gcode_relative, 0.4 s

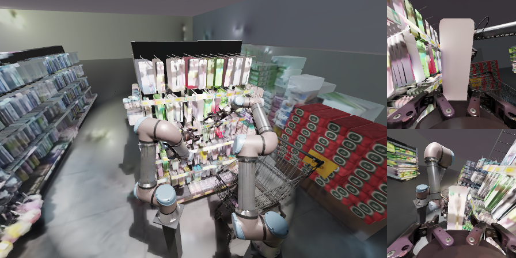R 545 172 1220, -52 71 -47, 69 67 26, 88. L 533 228 1134, 73 -69 -3, -68 -71 -19, 67. Camera -466 0 1823, 81 23 -54, 27 -96 0

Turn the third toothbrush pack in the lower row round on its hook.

T1 G91 G1 X-0.5 Y-0.3 Z-0.6 A0.1 B-0.1 C-0.1 S87.6
T2 G91 G1 X0.7 Y0.6 Z-1.8 A0.2 B0.3 C0.3 S26.4
